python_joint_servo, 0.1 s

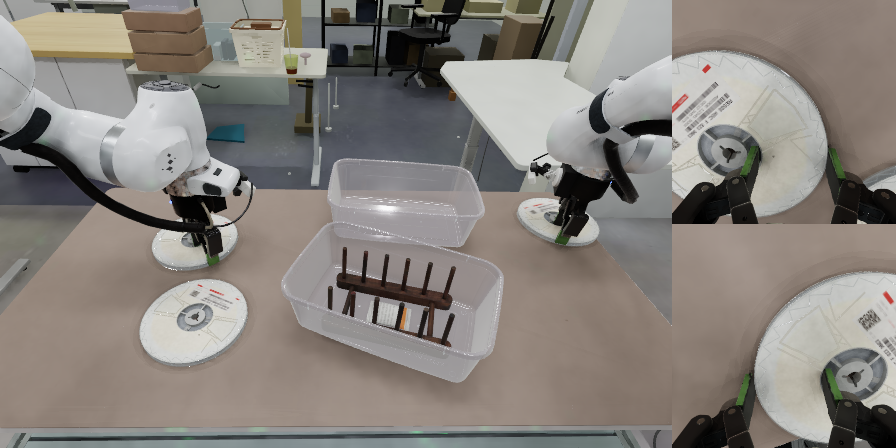R joints 8 14 -20 -122 6 137 -82, 564 -530 15, 3 -1 -100, 93 -37 4, 63. L joints -23 4 5 -134 3 139 34, 492 257 14, 2 2 -100, -78 -63 -3, 63. Camera -83 6 544, 78 -3 -62, -2 -100 2
right.servo_j([0.132, 0.238, -0.350, -2.134, 0.110, 2.389, -1.428])
right.gripper.move(0.063)
left.servo_j([-0.400, 0.067, 0.094, -2.340, 0.047, 2.431, 0.595])
left.gripper.move(0.063)

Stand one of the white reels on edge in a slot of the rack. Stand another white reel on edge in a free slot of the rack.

right.servo_j([0.125, 0.263, -0.346, -2.104, 0.124, 2.355, -1.439])
left.servo_j([-0.394, 0.082, 0.094, -2.328, 0.009, 2.422, 0.629])
